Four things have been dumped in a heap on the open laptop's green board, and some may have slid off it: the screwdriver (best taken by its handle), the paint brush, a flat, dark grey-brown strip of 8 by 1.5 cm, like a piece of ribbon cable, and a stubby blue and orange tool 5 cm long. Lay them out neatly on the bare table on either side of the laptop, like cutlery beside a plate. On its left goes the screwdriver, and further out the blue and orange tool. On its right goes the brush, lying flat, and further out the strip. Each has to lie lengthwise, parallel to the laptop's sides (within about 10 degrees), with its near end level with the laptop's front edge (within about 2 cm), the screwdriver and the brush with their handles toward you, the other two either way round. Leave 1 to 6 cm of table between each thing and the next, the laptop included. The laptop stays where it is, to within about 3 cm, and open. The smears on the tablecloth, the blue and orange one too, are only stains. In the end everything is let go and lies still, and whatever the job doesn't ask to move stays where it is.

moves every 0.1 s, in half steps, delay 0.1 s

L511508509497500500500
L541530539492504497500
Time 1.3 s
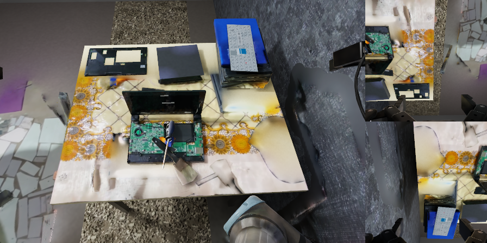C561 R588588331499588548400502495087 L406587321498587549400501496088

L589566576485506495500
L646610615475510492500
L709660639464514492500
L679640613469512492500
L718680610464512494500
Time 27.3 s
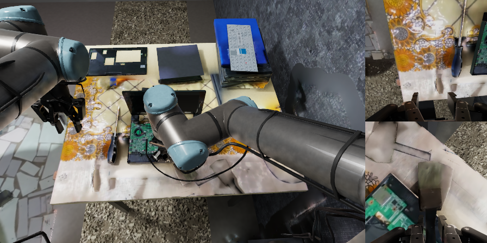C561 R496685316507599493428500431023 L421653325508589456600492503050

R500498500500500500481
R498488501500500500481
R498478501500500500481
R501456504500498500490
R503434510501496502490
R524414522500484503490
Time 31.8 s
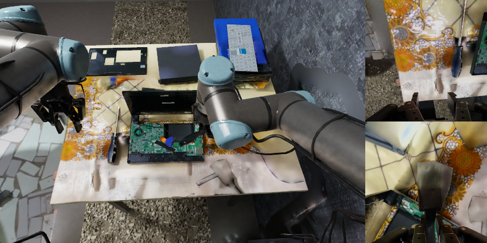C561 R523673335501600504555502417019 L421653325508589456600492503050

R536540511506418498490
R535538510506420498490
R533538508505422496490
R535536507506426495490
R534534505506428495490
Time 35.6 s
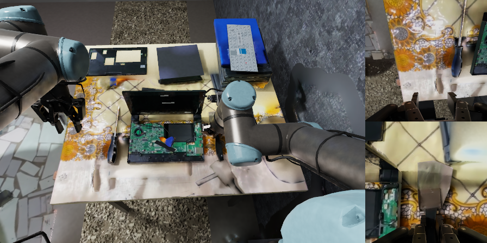C561 R536687338500599514600500504019 L421653325508589456600492503050

R500504500
hold
hold
hold
R500500500500500500518
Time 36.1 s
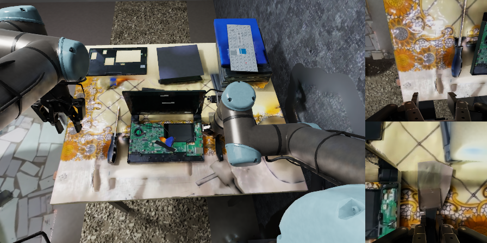C561 R536688338500599514600500504019 L421653325508589456600492503050

R500500500500500500518
R500500500500500500518
R500500500500500500518
R502488499500500500516
R502474496
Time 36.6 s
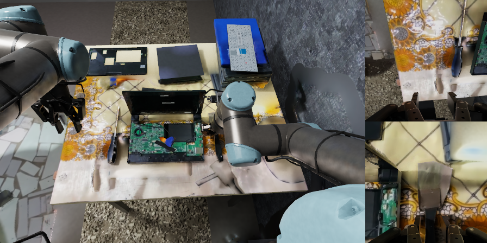C561 R536688338500599514600500504037 L421653325508589456600492503050

R520446496
R538416499
R564392503
R585376504
R585384504
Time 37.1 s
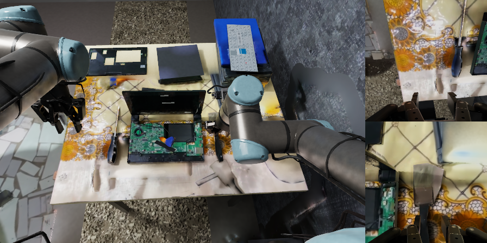C561 R540680338500599513600500504037 L421653325508589456600492503050

R579396503
R558424503
R537450503
R521470503
R510482502
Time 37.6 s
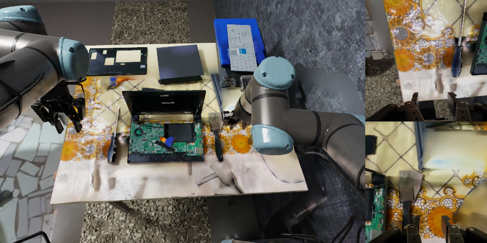C561 R550667338500599513600500504037 L421653325508589456600492503050

R505488503
R503490503
R503492503
R501496502
hold
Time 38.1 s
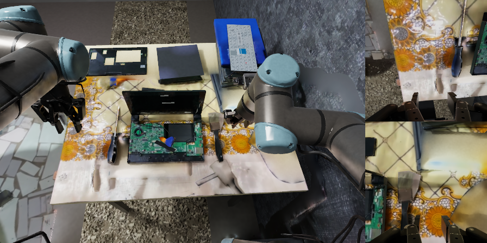C561 R551666338500599513600500504037 L421653325508589456600492503050

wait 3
L503502500
L510506505501498504500
L522512510504494507500
L537520516506488513500
L552528521507484518500
L567536526511478522500
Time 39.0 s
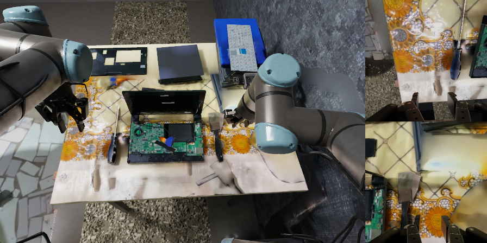C561 R551665338500599514600500504037 L423654326507590458600495505050

L584542531514474525500
L600546533516468525500
L612550533521464527500
L625552529522460526500
L636554526525458526500
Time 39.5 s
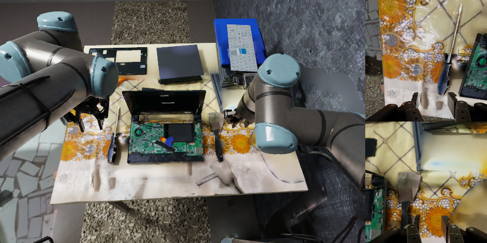C561 R551666338500599514600500504037 L436660330501594465598506519050

L643554520527456522500
L649554514528454521500
L653552506530452516500
L655548499530450514500
L654546492529450509500
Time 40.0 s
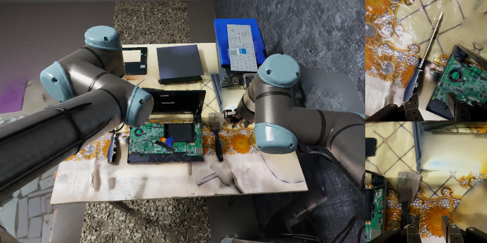C561 R551666338500599514600500504037 L457668334496598478589513543050

L649542486528452505500
L643538480525454502500
L632534476523456499500
L621530472521460497500
L607526471519464497500
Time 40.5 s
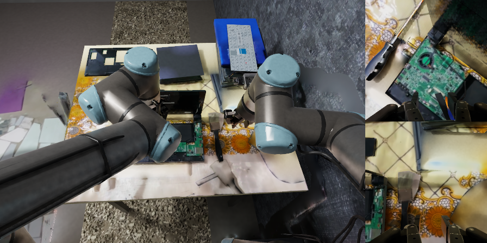C561 R551666338500599514600500504037 L479673332497600492576508565050

L590522473515470495500
L571518476510476497500
L552512481507482496500
L534508487504488499500
L519506492503492500500
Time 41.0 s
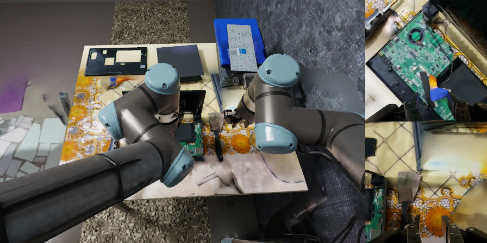C561 R551666338500599514600500504037 L492676328500600499565501576050

L509504495
L503504497
L502504499
hold
hold
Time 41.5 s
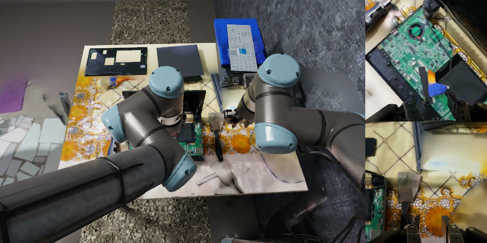C561 R551666338500599514600500504037 L494676327500600500563500578050

hold
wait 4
L498502507
L498506513
L497508518
L497508521
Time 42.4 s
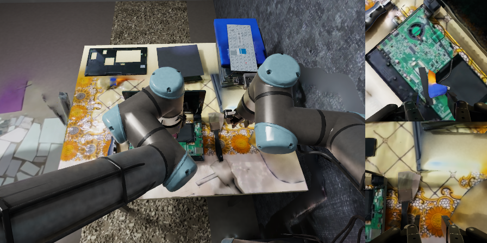C561 R551666338500599514600500504037 L494677328499600500563501578050

L499506517
L500508513
L501510510
L501512507
L500514506
